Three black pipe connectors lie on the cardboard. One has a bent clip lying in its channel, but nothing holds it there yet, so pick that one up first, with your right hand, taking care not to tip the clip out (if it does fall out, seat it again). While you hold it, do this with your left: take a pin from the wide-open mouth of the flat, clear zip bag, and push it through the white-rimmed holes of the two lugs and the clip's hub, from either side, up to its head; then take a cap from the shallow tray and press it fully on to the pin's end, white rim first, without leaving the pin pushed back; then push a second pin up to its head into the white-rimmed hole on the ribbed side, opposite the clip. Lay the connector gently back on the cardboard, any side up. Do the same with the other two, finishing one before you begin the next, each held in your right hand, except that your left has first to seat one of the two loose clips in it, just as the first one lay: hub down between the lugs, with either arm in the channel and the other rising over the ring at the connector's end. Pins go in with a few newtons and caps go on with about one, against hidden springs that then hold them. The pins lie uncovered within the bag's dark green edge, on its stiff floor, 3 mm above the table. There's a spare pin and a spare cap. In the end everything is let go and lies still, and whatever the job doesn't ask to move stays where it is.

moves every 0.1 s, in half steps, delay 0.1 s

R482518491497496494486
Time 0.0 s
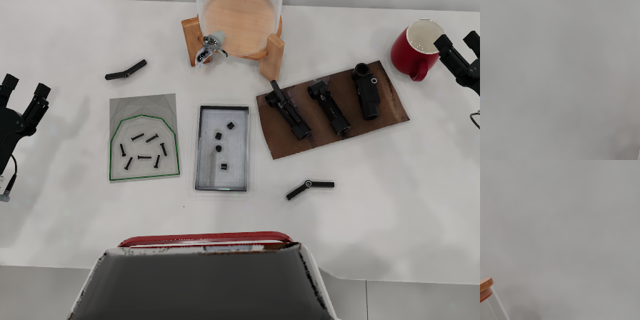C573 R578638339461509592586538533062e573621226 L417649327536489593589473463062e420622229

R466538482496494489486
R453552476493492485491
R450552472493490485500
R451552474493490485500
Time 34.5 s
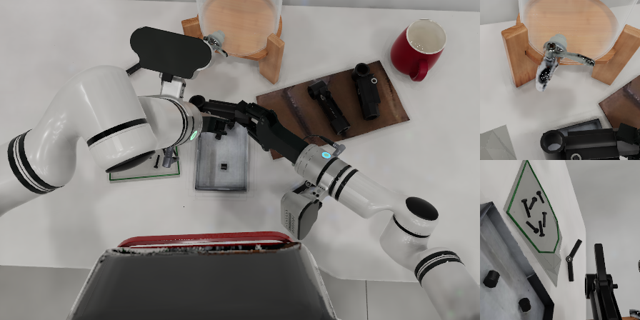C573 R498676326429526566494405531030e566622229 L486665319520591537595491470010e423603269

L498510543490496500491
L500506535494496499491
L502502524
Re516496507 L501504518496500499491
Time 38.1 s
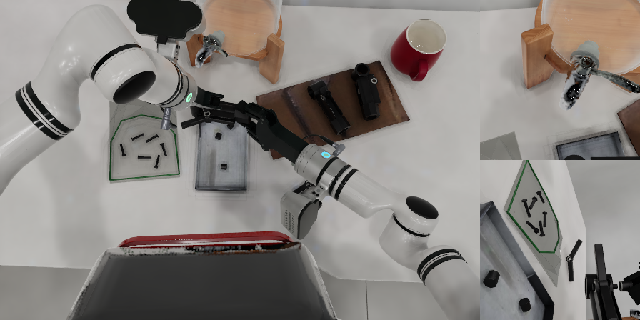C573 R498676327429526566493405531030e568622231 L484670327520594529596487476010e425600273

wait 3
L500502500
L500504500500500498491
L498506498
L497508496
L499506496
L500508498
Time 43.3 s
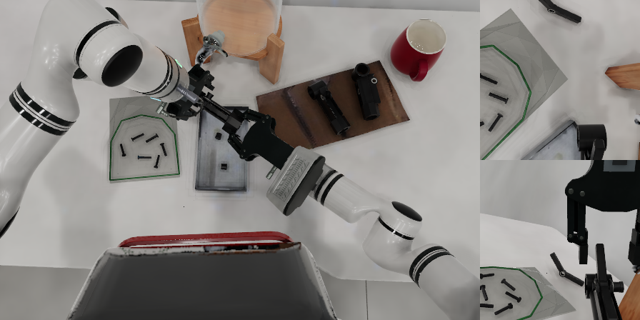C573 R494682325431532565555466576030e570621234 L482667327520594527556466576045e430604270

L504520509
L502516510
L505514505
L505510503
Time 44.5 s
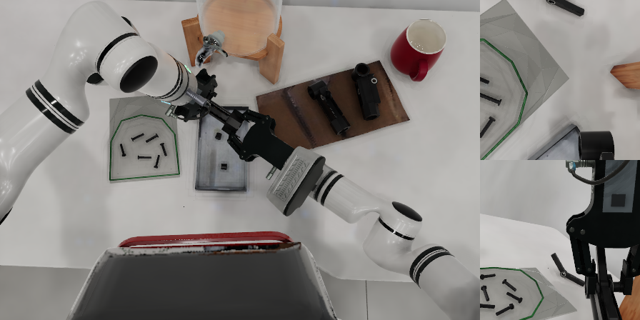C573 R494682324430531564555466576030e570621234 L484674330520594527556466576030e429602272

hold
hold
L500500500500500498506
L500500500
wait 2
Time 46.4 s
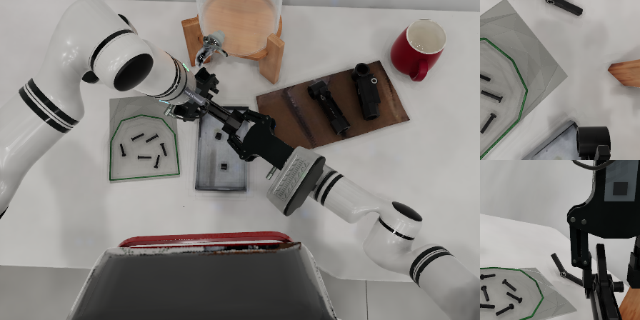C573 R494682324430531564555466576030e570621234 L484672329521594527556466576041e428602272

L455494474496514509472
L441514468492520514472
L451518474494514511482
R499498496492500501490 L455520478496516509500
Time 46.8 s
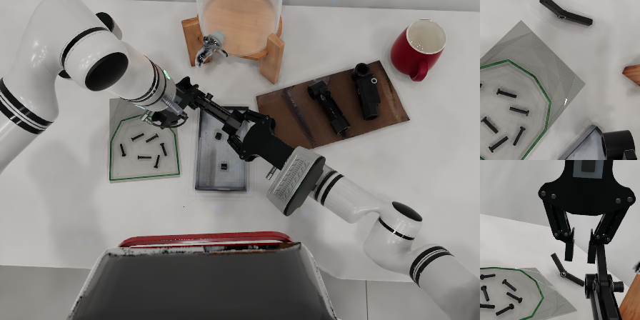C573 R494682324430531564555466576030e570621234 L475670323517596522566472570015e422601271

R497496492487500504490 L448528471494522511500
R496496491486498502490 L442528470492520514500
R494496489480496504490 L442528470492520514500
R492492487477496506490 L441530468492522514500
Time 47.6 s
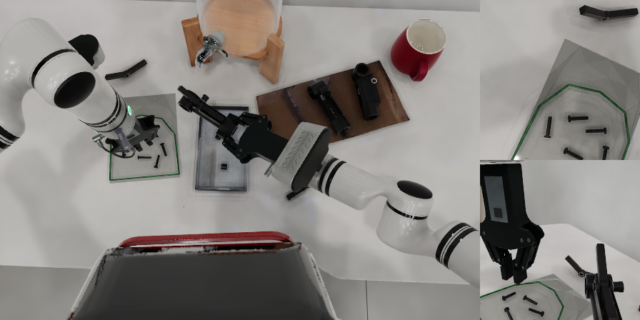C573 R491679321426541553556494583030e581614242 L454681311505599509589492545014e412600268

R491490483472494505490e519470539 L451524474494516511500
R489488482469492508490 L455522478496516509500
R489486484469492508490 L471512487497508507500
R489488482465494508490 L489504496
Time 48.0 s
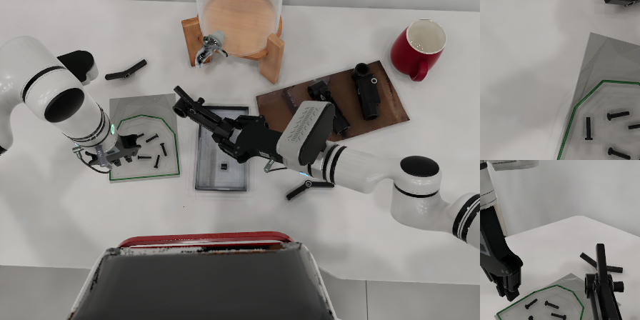C573 R489676317422547541553517583030e585607251 L445686306499600505594500534014e409600265

R491488481465494508490
R491486481465494508490
R489486482465494510490e489484530
R489486484465494510490e482494522
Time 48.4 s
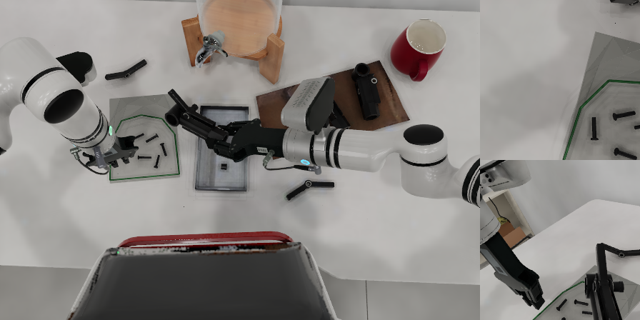C573 R486673313417550525548543577030e585599262 L444686306498600505594500534014e409600265

R489488484465494510490
R487486484467494510490
R490490490479496506490
R492494487483498505490
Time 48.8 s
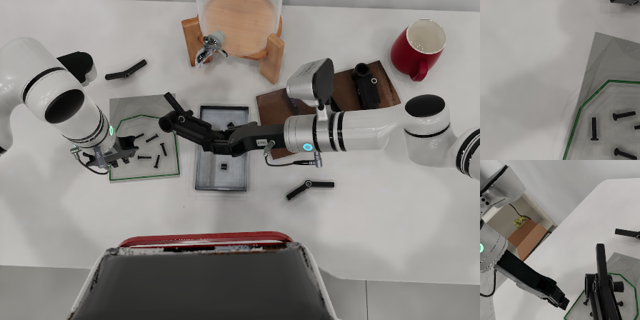C573 R485671310413548510542563566030e581598266 L444686306498600505594501534014e409600265

R492494487481498506490e482510503
R492494487479496506490e476512504
R492492491485498505490
R492494491485498505490
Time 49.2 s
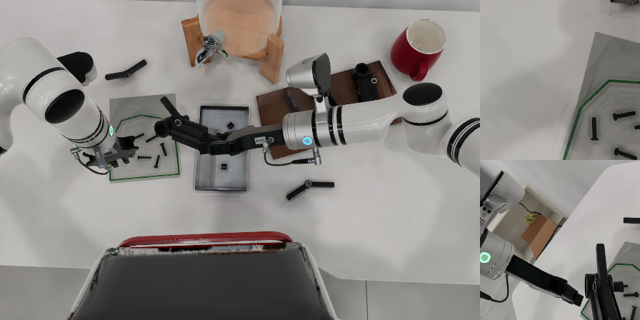C573 R483669308411545503539573557030e577599268 L444686306497600505594501534014e409600265

R492494491483498505490
R493494495489498504490
R495496497
hold
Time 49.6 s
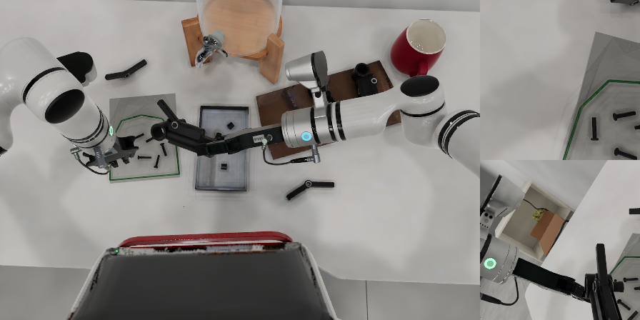C573 R482668307410543497536578551030e573599270 L444686306497600505594501534014e409600265

hold
hold
L497514507
L494526513
L495532517
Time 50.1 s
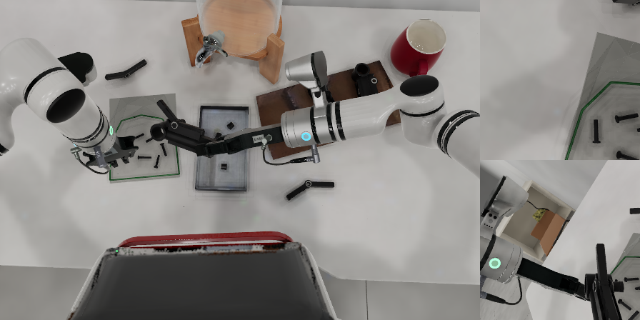C573 R482668307410543497536579551030e573599270 L443688307497600505594501534014e409601265

L499532516
L501528514
L502518510
L501514508
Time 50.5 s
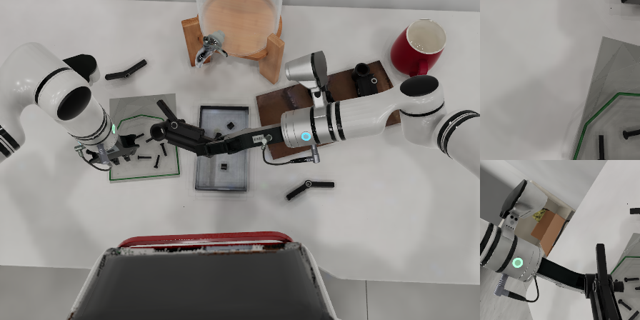C573 R482668307410543497536579551030e573599270 L442694310497600505594501534014e412602266

L499514506
L499514506
L501510504
L503510504
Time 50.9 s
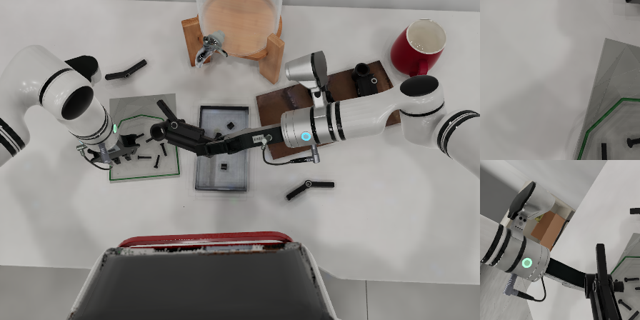C573 R482668307410543497536579551030e573599270 L442697311497600505594501534014e413602266

L502512502
L502510500
L502508500
L500506500
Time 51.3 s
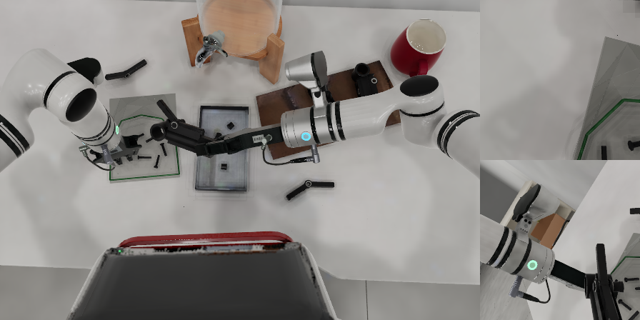C573 R482668307410543497536579551030e573599270 L442699311497600505594501534014e414603266

hold
L500500500500500498486
L500500500500500498486
L500500500500500498494
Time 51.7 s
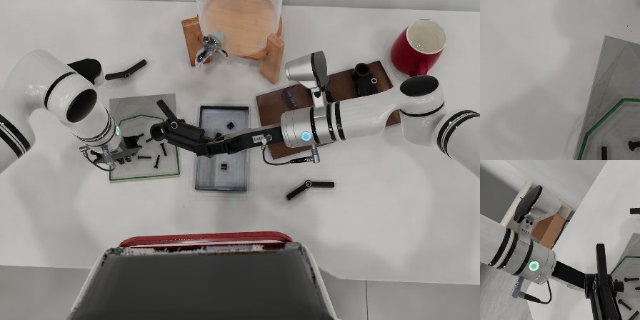C573 R482668307410543497536579551030e573599270 L442699311498600505594501533007e414603266

L498500502500500500494
L498500502500500500494
hold
hold
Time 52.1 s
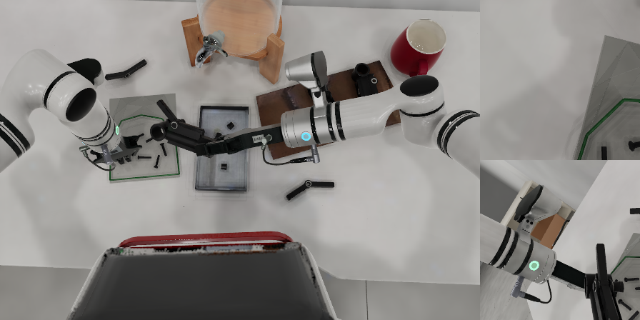C573 R482668307410543497536579551030e573599270 L442699311498600505594501533007e414603266

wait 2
R501500486 L500488500502500500494
R501500469 L502474500504502497494
R507506462 L503472495511510494494
R510506464 L504476491519516493494
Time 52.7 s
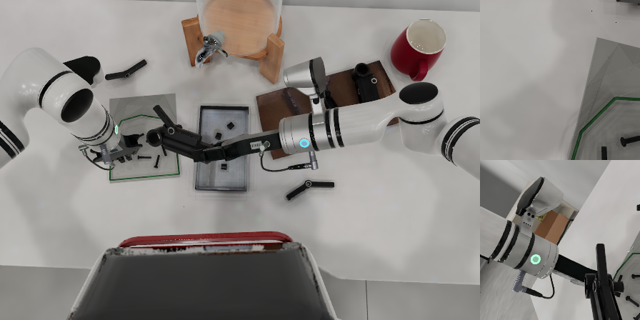C573 R481667303409542497535579551030e576599268 L444696311500600507595498531007e411603264

R508506478 L506484487525522489494
R507506493 L508486486526524487494
R506504501 L505488485526524487494
R504504499 L508488486528524489494
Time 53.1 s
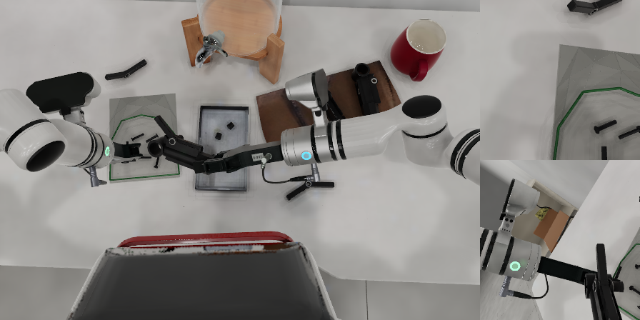C573 R482668299409542497535579550030e580600266 L446693310509597522598487516007e402604255

R504504499e504506491 L508488486528522489494
R504504499e504506491 L509488484526524487494
L507486484526524487494
L507486484526522487494e474492421
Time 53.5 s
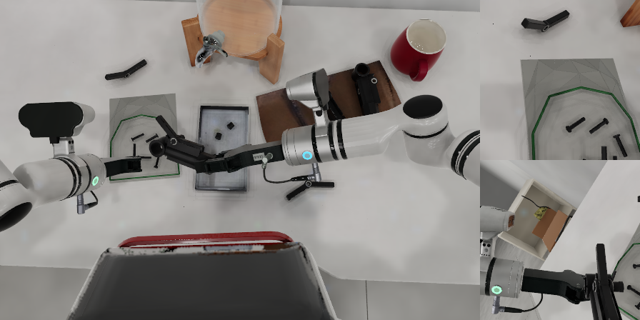C573 R482668299410543497536579551030e580600265 L450690307524589538597477493007e393605240

L515480479528524487494e477490427
L522476474526522485494
L527474471522520488494
L524474475517514491494
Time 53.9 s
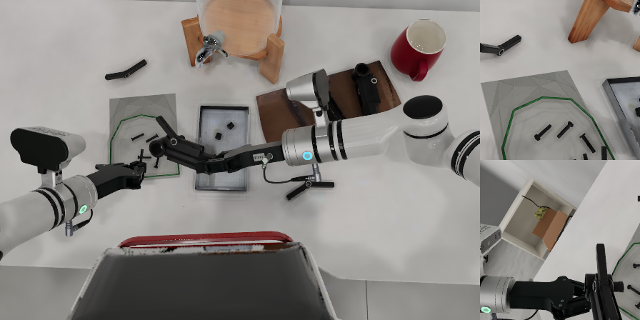C573 R482668299410543497535579551030e580600265 L454686304540577549591472470007e388602226

L522476478513512494494
L515480483511510494494
L508490490508506497494
L507492493506504499494
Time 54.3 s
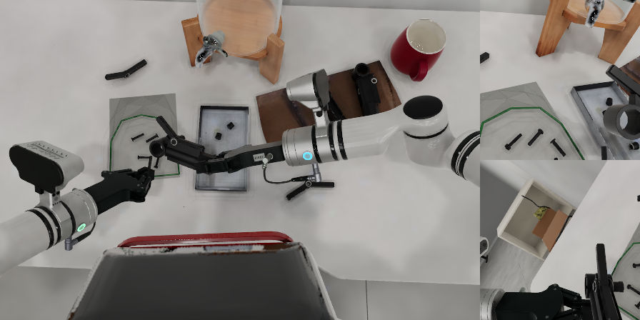C573 R482668299410543497536579551030e580600265 L459681299550569553586470458007e385599221

L508492490504504499494
L512490490504504497494
L510490490504504497494
L508490490504504497494
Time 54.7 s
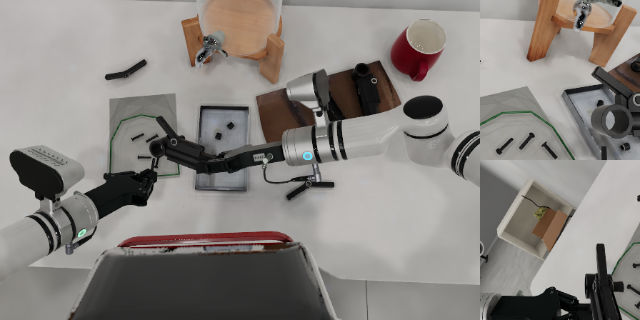C573 R482668299410543497536579551030e580600265 L461679298552567553584471455007e385598220

L508490490506504497494
L505492493
L501498496
hold
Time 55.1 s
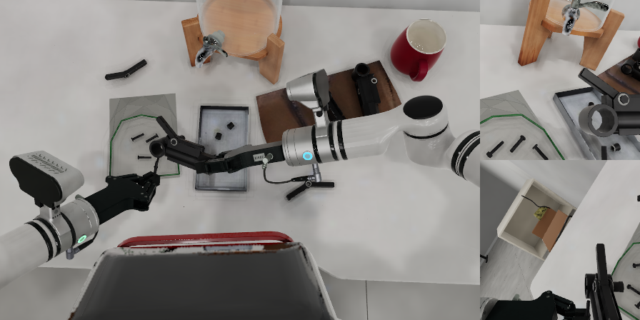C573 R482668299410543497536579551030e580600265 L462678296554564554583471452007e385598218

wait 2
L508498499
L518498497
L531498494
L535498494
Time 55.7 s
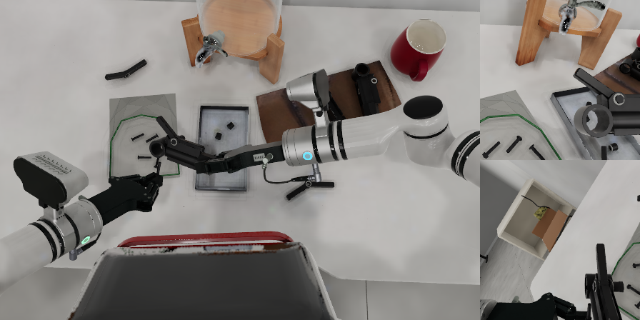C573 R482668299410543497536579551030e580600265 L464678296554565554583471452007e386599217

L526498497
L522498498
L522498498
L522496498
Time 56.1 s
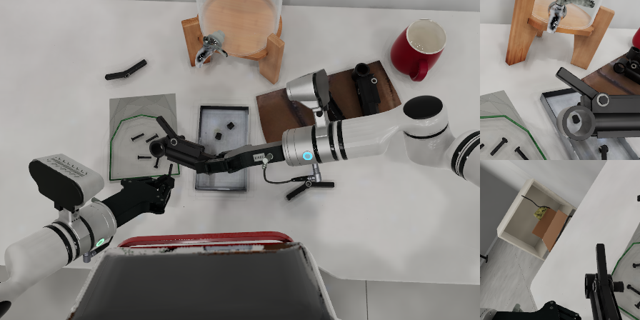C573 R482668299410543497536579551030e580600265 L469678295554565554583471452007e390603215

L516496501
L513496504
L509494506
L505492507
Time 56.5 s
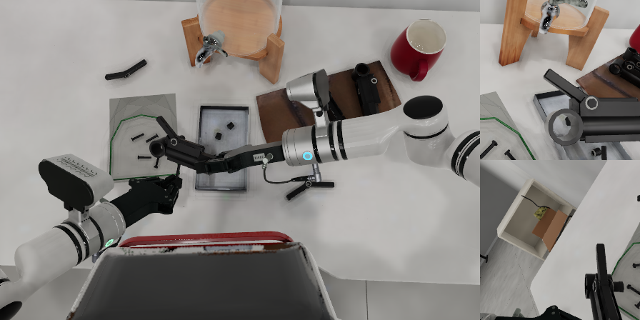C573 R482668299410543497536579551030e580600265 L472678295554565554583471452007e392605214

L505492507
L505494507
L505494507
L505492507
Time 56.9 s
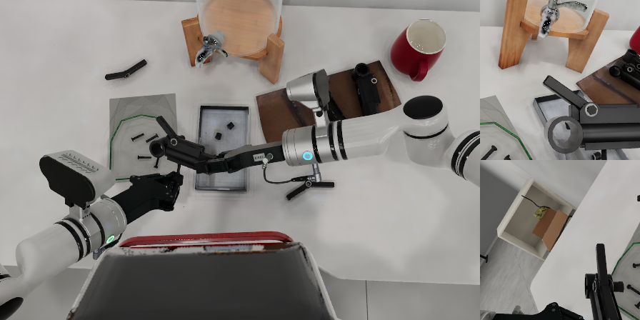C573 R482668299410543497536579551030e580600265 L472677296554565554583471452007e392606215

L505492505
L503494506
L503496504
L502496502e505506495
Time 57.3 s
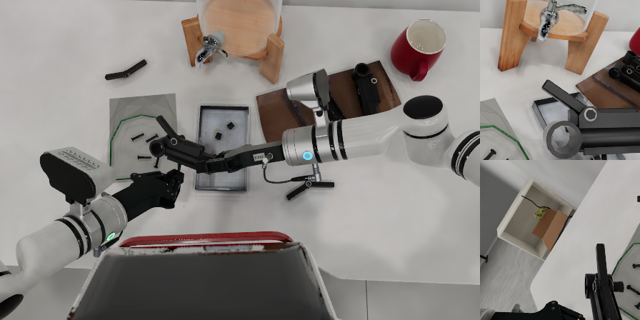C573 R482668299410543497536579551030e580600265 L473676297554565554583471452007e392606216

hold
hold
hold
hold
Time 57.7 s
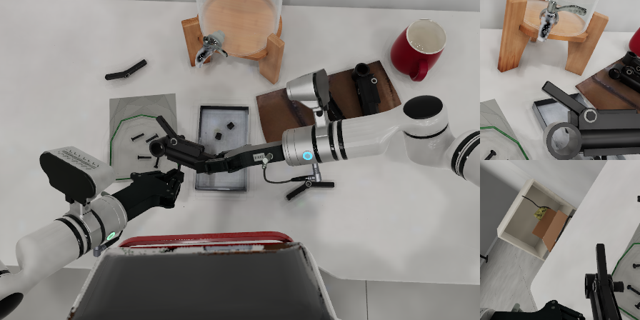C573 R482668299410543497535579551030e580600265 L473676297554565554583471452007e393606215

L502498502
L503498504
L503496506
L503494508
L504492509
L504490509
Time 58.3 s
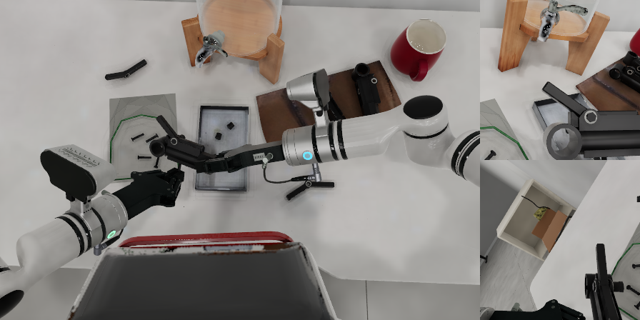C573 R482668299410543498536579551030e580600265 L473676297554565554583471452007e393607216

L504490511
L504490509
L503492508
L503492508
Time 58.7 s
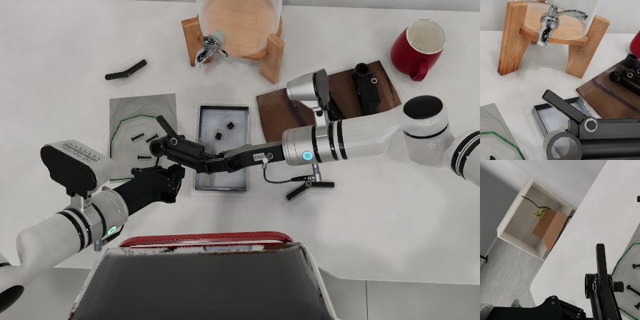C573 R482668299410543497536579551030e580600265 L473675299554565554583471452007e393607217

L503494506
L503496504
L503496504
L503496504
L501496504
L500496502
L502498502
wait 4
L500498502500498500514
L500498500498498500506
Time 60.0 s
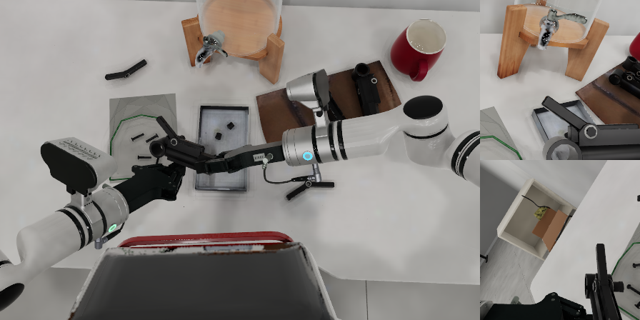C573 R482668299410543497536579551030e580600265 L474674299554565554583471452007e393607217

hold
hold
hold
hold
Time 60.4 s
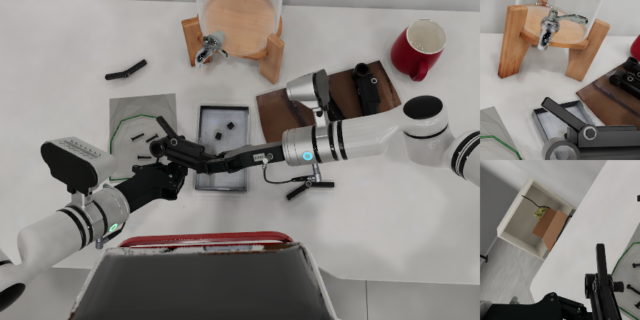C573 R482668299410543497536579551030e580600265 L474673299553565554583471453013e393607217

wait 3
L497504496
L497508492
L494512489
L494512487
L494508491500502502493
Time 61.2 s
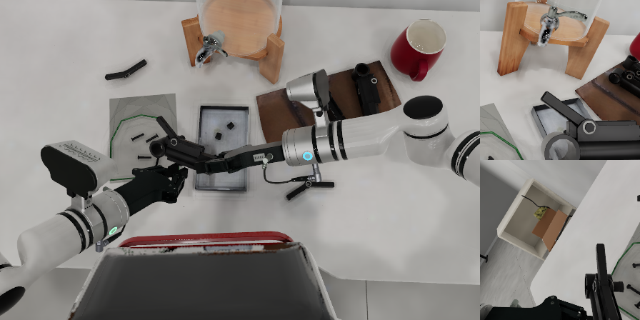C573 R482668299410543497536579551030e580600265 L474674298554565554583470453013e393607216

L495506497500502502493
L496504499
hold
hold
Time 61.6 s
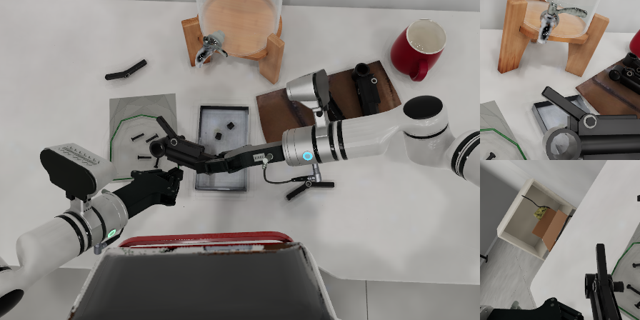C573 R482668299410543497536579551030e580600265 L473675298554565554583471453002e393607216

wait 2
L501498504
L501494508
L504490513
L506490513
L506488513
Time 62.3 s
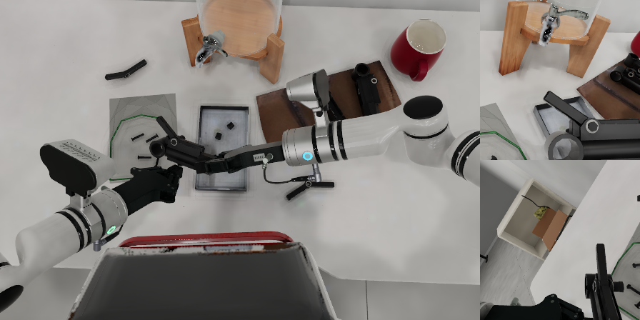C573 R482668299410543497536579551030e580600265 L473674299553566554583471452002e393607217

L506488513
L506488513
L506490509
L505490507
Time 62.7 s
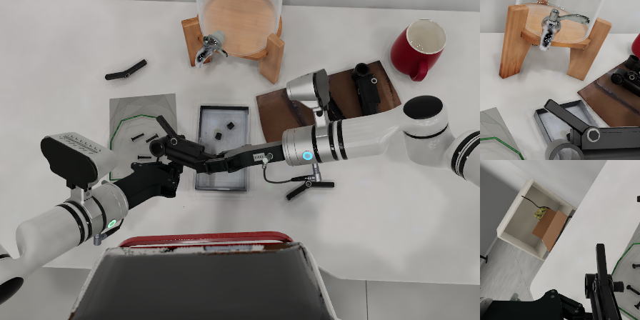C573 R482668299410543497536579551030e580600265 L473673300553566553583471453002e393607219

L505492507
L504496501
L504500497
L500506488
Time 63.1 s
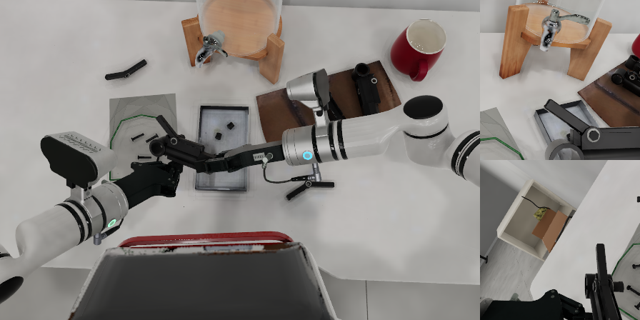C573 R482668299410543497536579551030e580600265 L473673300553566553583471453002e393607219

L499510484
L496512487
L494510491
L496510489
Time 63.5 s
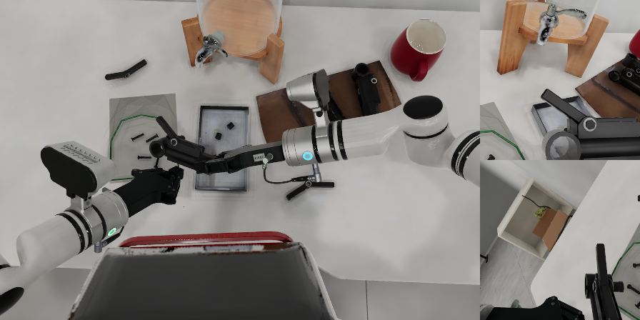C573 R482668299410543497535579551030e580600265 L473675298554565554583471452002e393607216

L496510489
L494510489
L494508491
L494510491
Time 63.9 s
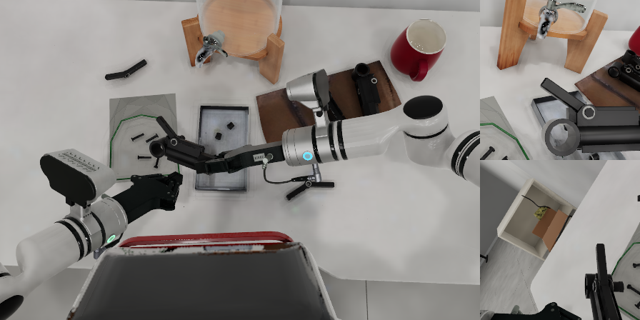C573 R482668299410543497535579551030e580600265 L473676296554565554583471452002e393606214

L497506494
L498504498
hold
hold
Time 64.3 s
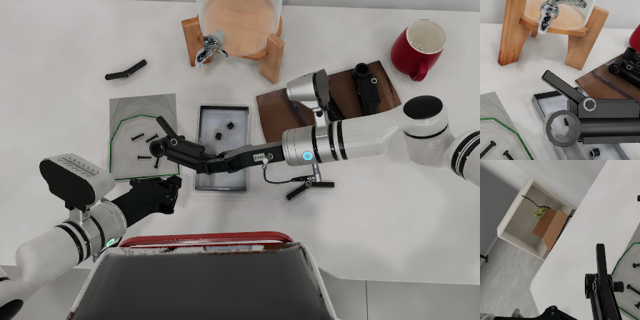C573 R482668299410543497536579551030e580600265 L472677295554565554583471452002e393606213

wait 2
R516506507509506494490
R529514515517510491490
R553524525524514486490
R563530533529516481490
R567530535531518480490
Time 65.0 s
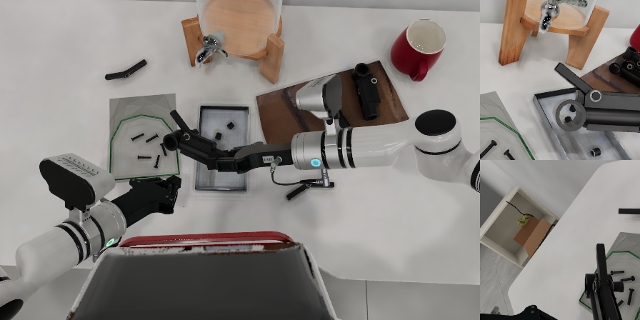C573 R487670302412547507543571556030e586599261 L472677295554565554583471452002e393606213

R567528533531518480490
R567528533529520483490
R568526537529520483490
R567528535529520481490
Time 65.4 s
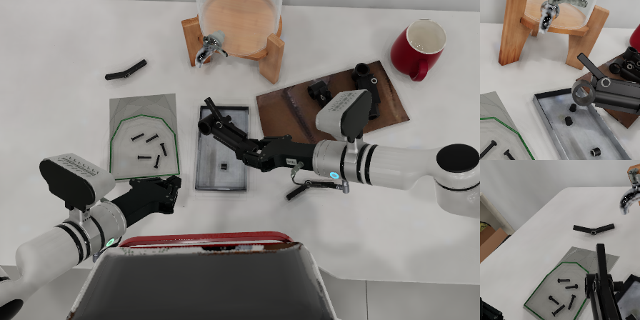C573 R501677310423555532560547565030e594600249 L472677295554565554583471452002e393606213

R565526533531518482490
R563526531531518482490
R564528529527520483490
R563528531528520485490
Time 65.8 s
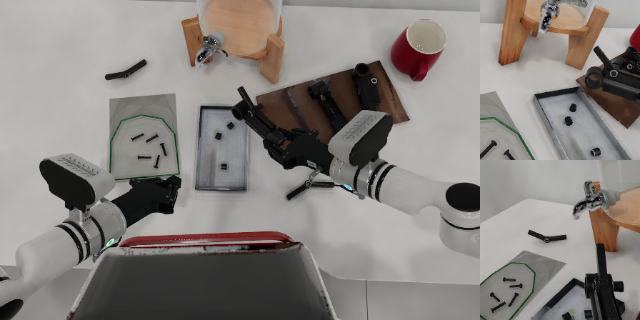C573 R514682316436555553573522565030e593607235 L472677295554565554583471452002e393606213

R558526528526520487490
R537518516515514493490
R524520510509510496490
R523524512511508494490
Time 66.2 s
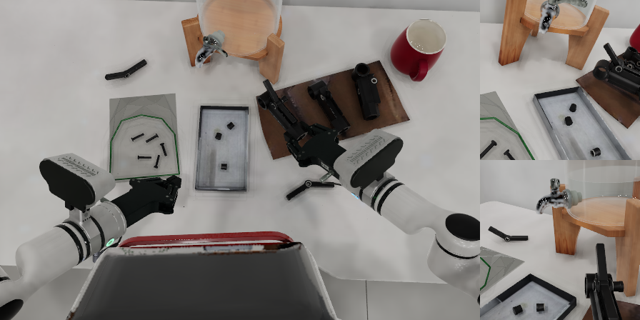C573 R523686321446551567580507560030e585615223 L472677295554565554583471452002e393606213

R520524509508508497490
R509520504
R504520501
R500518500
